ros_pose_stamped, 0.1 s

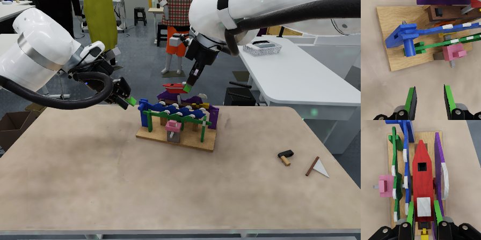R 582 -44 210, 10 36 -93, 96 -27 0, 26. L 507 164 182, 12 -61 -78, -34 -76 55, 41. Camera -75 5 557, 79 -3 -61, -2 -100 2
right_pose: {position: {x: 0.5816, y: -0.0435, z: 0.2104}, orientation: {x: -0.781, y: -0.594, z: -0.153, w: 0.114}}
right_gripper: {position: 0.0264}
left_pose: {position: {x: 0.5069, y: 0.1642, z: 0.1816}, orientation: {x: 0.932, y: -0.146, z: 0.112, w: 0.312}}
left_gripper: {position: 0.0406}

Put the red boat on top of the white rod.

right_pose: {position: {x: 0.5814, y: -0.0440, z: 0.2064}, orientation: {x: -0.781, y: -0.595, z: -0.152, w: 0.114}}
right_gripper: {position: 0.0006}
left_pose: {position: {x: 0.5068, y: 0.1643, z: 0.1814}, orientation: {x: 0.932, y: -0.146, z: 0.113, w: 0.312}}
left_gripper: {position: 0.0402}
